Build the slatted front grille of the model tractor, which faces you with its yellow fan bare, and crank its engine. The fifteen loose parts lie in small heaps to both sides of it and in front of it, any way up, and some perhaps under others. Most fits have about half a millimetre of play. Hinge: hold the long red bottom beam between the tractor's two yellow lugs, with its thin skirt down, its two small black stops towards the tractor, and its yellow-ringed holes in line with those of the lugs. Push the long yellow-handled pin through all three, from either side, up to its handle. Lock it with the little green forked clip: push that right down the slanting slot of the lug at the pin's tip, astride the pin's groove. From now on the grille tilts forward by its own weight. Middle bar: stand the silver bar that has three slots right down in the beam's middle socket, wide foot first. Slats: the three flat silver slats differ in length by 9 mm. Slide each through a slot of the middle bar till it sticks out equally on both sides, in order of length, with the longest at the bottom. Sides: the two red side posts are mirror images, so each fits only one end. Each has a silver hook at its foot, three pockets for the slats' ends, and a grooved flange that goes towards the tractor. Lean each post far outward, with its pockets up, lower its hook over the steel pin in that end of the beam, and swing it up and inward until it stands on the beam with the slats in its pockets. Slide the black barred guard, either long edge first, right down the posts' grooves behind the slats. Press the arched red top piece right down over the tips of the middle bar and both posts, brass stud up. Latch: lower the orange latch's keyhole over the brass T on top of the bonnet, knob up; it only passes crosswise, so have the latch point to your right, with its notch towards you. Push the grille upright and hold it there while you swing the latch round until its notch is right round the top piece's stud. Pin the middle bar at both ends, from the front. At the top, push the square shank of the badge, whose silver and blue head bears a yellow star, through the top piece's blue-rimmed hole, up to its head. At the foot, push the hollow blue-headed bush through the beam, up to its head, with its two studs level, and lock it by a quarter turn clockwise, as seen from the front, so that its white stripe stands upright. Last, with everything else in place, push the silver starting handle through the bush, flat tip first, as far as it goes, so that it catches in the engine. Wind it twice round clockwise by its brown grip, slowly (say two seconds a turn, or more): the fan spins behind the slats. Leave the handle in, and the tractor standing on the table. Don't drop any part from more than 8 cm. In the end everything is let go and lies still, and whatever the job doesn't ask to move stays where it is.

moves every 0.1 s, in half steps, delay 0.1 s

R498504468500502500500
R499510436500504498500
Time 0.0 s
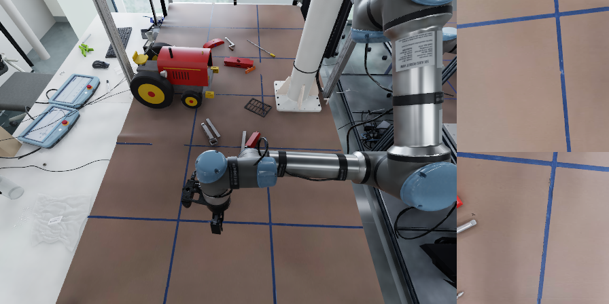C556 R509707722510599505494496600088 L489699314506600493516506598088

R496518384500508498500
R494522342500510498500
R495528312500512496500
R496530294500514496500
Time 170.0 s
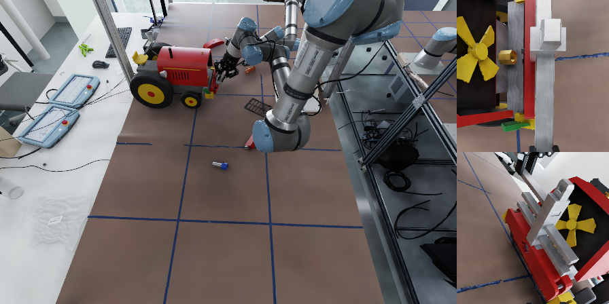C556 R504717553416534457446433552030 L485702498460592505591540489018

L502498504
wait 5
L500500506
L501500512
L501500520
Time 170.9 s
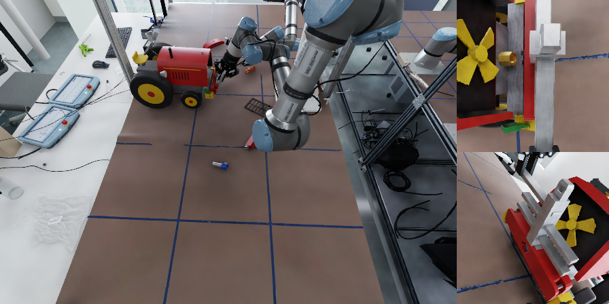C556 R504717553416534457446433552030 L486702499460592505591540489018

L503500524
L503502526
L503502526
L503502526
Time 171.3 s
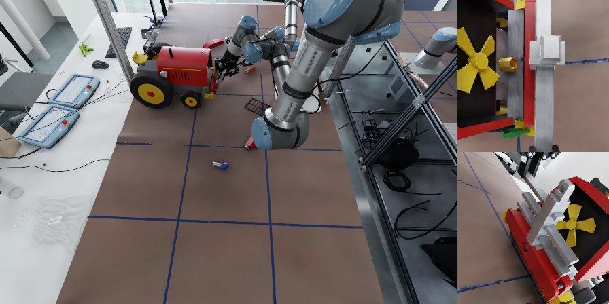C556 R504717553416534457446433552030 L486702502460591505591540489018

L501502526
L501502526
L501502526
L503502528
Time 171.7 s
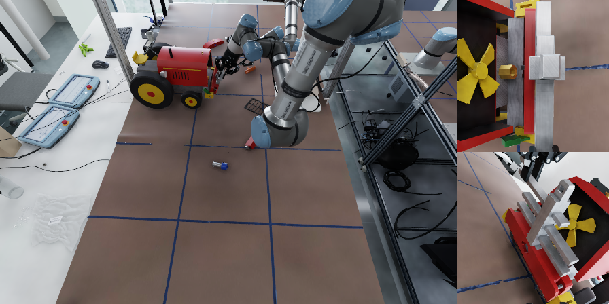C556 R504717553416534457446433552030 L486702505460591505591540489018

L503502528
L503502528
L503502526
L501502526
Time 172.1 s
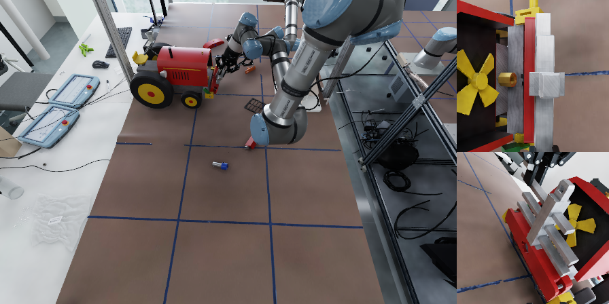C556 R504717553416534457446433552030 L487702509460592505591540489018

L501502526
L501502528
L503502528
L503502524
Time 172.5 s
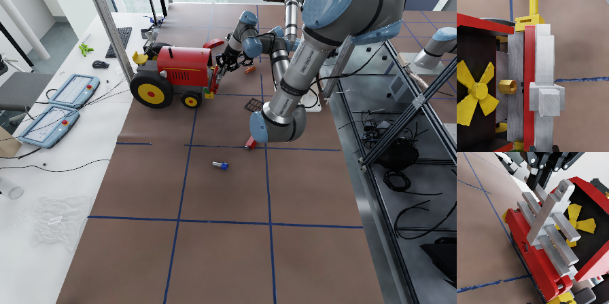C556 R504717553416534457446433552030 L487702512460592505591540489018

L503502522
L501502516
L500502510
L500502506
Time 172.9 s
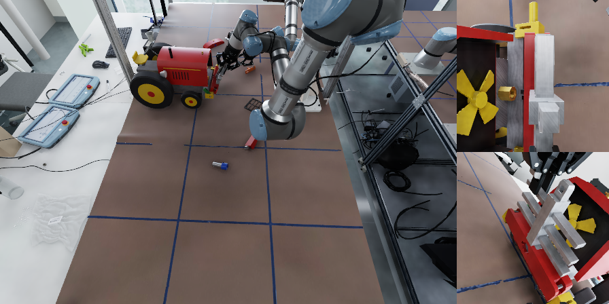C556 R504717553416534457446433552030 L487702514460592505591540489018

hold
hold
hold
hold
L498502500500500500514
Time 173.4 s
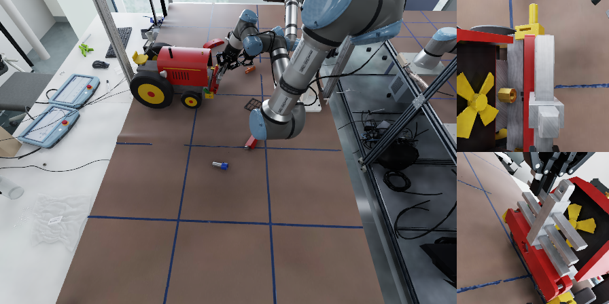C556 R504717553416534457446433552030 L488702515460592505591540489018

L500500500500502500510
L500500500500502500510
L500500498500500500510
L500500498500500500510
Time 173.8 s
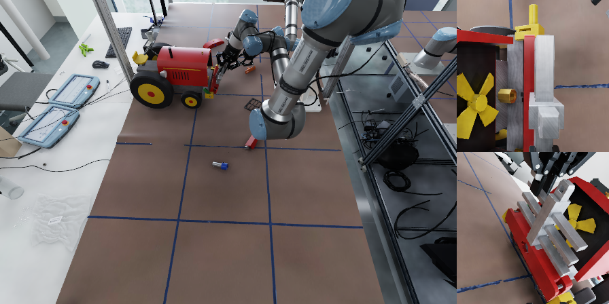C556 R504717553416534457446433552030 L487702515460591505591540489031

hold
hold
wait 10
R483504521516494493496 L512474499
R464510540533490488500 L524446497
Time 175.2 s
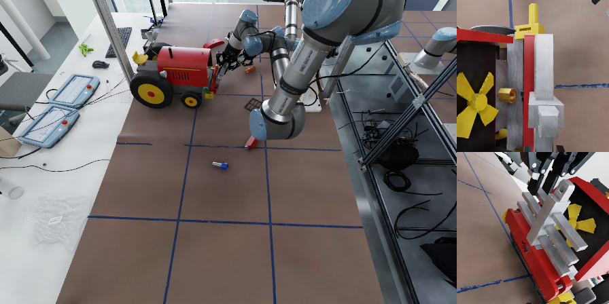C556 R504717553417534457446433551030 L488702514460592505591540489028

R434516575559482477500 L547422470516492499500
R409524603581478468490 L567406445532484500500
R392530627592480453500 L581416406554472497500
R381532644597484441500 L590430375572462494500
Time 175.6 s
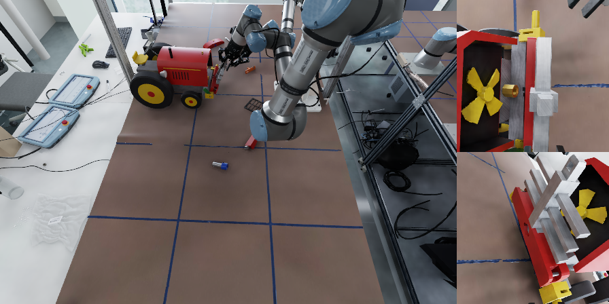C556 R496719561424553462436428528026 L493693510459591511591541496028

R376534658592494425500 L593440359582458492500
R374532664586504416504 L593448351588456488500
R372528668571516404506 L589450353585458484500
R372524668559528397506 L585452358583462480500
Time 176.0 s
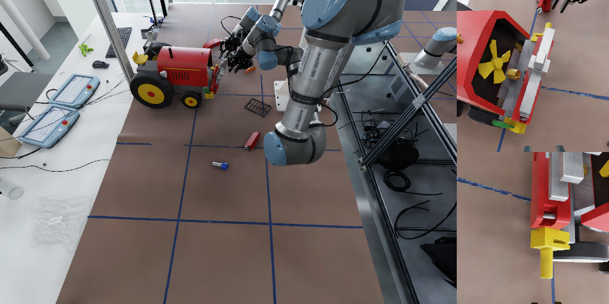C556 R480725579446583487416446500020 L503687493458584534590534526028

R376532664543540394506 L581456364579464476500
R379536656531550394500 L578458368577468474500
R410552619518542421500 L567464389565474477500
R438564583509532447500 L556470407555478479500
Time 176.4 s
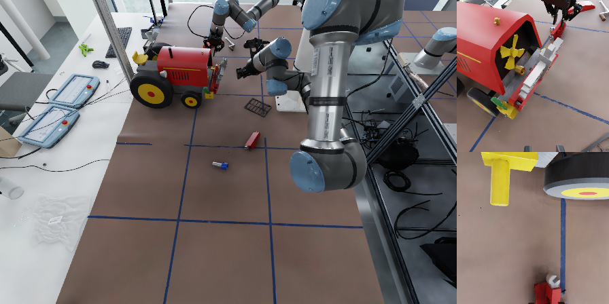C556 R465730599486598511401485508026 L513682477459574554587514547028

R464552548503520470500 L539478436537486486500
R481538525501510486500 L524488459524492491500
R491522512500506494500 L513494477512496495500
R494510506 L507498488506498498500
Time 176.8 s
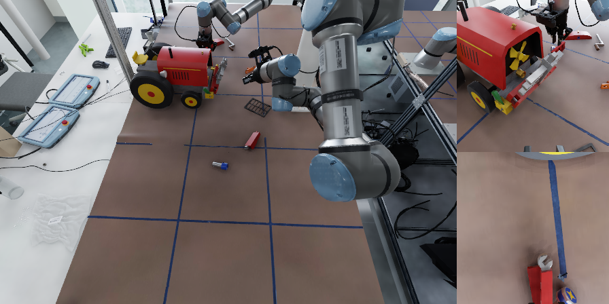C556 R461736604500599513401497516026 L517679470460567562585501553028

R496504502 L504500494
hold
hold
hold
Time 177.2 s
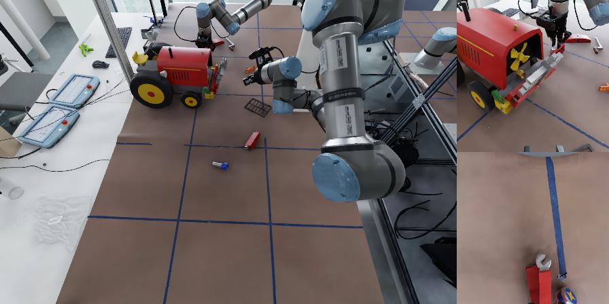C556 R461737605500599512402498517026 L518679469460566563584500554028

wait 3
R500504496
R500510492
R499514488
R499518484
R501522482
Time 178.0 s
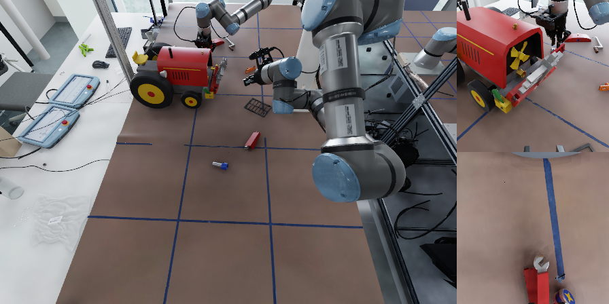C556 R460738604500599512402497517026 L518679469460567563584500554028

R499522482
R499524482
R499524482
R501526484
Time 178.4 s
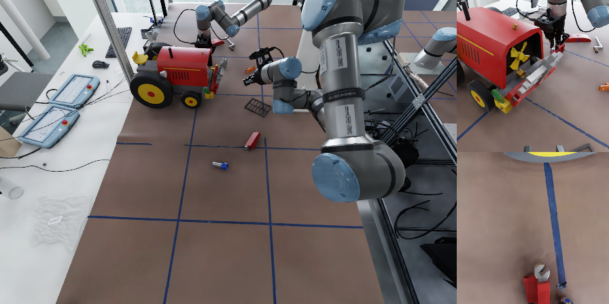C556 R460740602500599512402497517026 L518679469460567563584500553028

R501528486
R502528490
R502530494
R502530496
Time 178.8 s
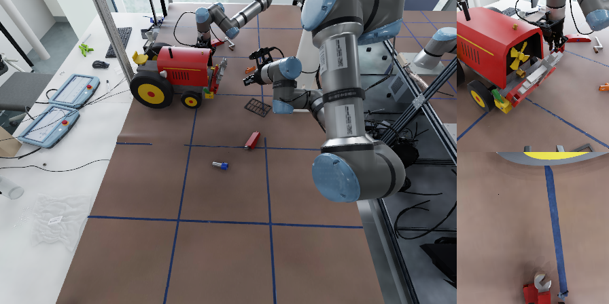C556 R459743601500599512402497517026 L518679469460567563584500554028

R502530498
R502530500
R504530502
R504530502
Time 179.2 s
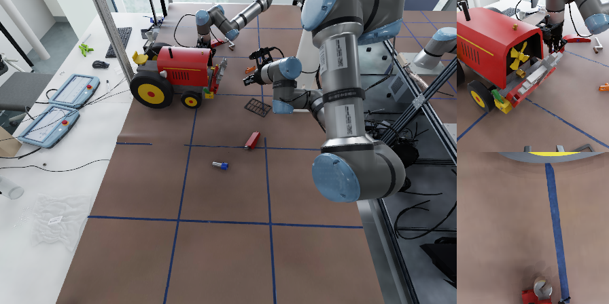C556 R459746601500599512402497517026 L518679469460567563584500553028

R504530502
R504526502
R504522502
R504516502
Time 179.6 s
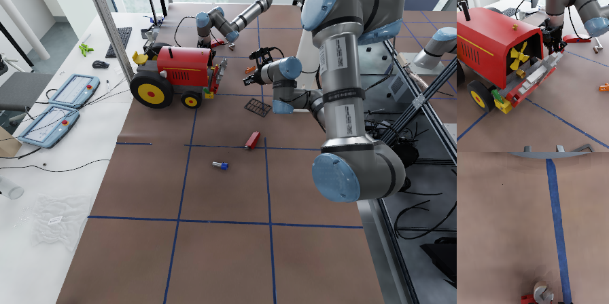C556 R459749601500599512402497517026 L518679469460567563584500553028

R504512500
R504508500
R504506500
R504504500
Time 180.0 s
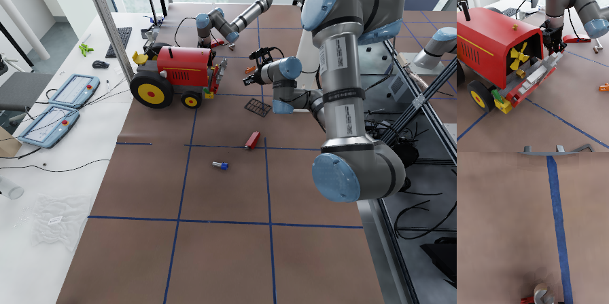C556 R459750601500599512402497517026 L518679469460567563584500553028

hold
hold
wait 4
R498500500500498500474
R498500500500498500474
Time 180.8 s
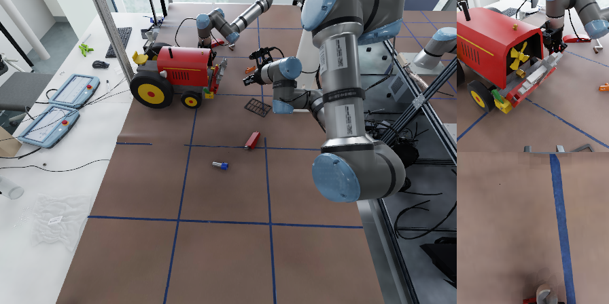C556 R460751601500599512402498517026 L518679469460567563584500553028

R498500500500498500474
hold
R498500500500500500485
R498500500500500500486
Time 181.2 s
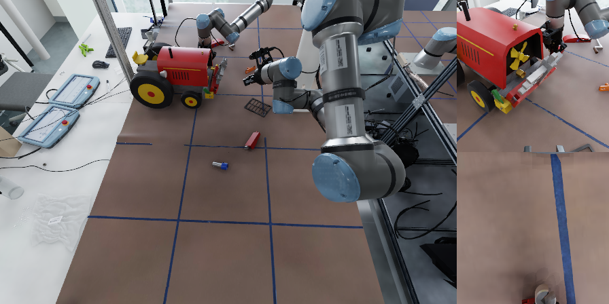C556 R460751601500599512401498516015 L518679469460567563584500553028

R498500500500500500486
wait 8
R500464500 L500500508502500494523
R500430500 L501500514501500488523
R525394489498478502490 L501500524503498480523
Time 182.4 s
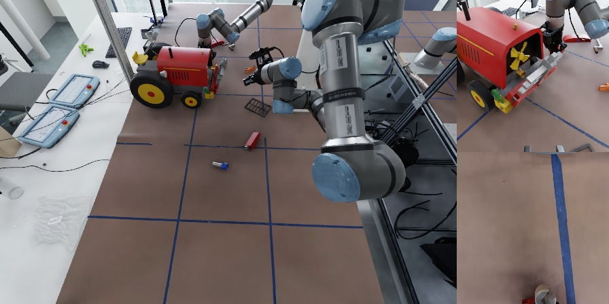C556 R460749601500599513401498516015 L518679469461567563584499553028

R551370477496458504490 L502500532505498472523
R586376462494428506490 L504502540504498468514
R614390448494406508490 L504500544506498464500
R631406438492392510490 L504500546506498462500
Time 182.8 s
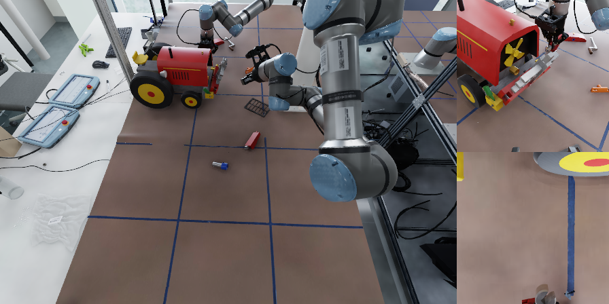C556 R466734598496599510400496496015 L518679473468570564583489554051

R641416431493382512490 L504500546506496462500
R641422429495378514490 L504500546506496460500
R639422427495376516490 L502500548504496460500
R633424425495376518490 L502500548504496460500
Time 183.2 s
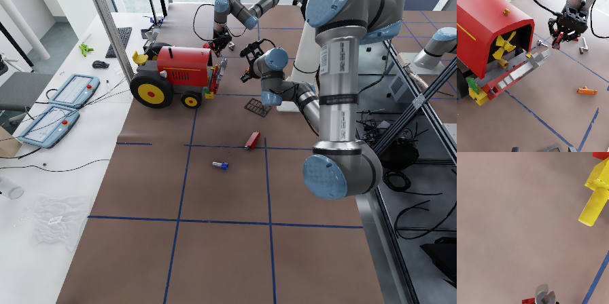C556 R483725589487599503414491449015 L519679479479573566580474555051

R628424424495376522490 L502498548502496460500
R622424422495378524490 L504498548502496460500
R616426420497378526490 L504498546502496460500
R608428417497378530490 L504498546500496460500
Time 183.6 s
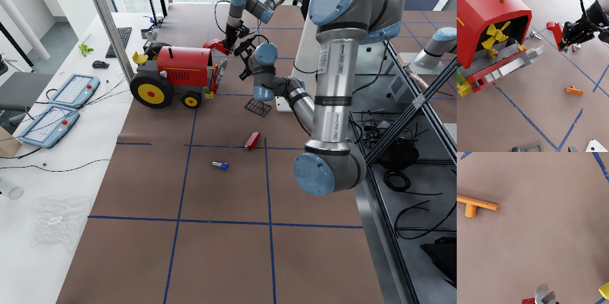C556 R498716580479598492452483414015 L519679485490574566573460555051

R602430415498378534490 L504498546500496460500
R596434411498380536490 L502498546498496460500
R590436408498380540490 L502498546498496460500
R579442404500382544490 L502498546498496460500
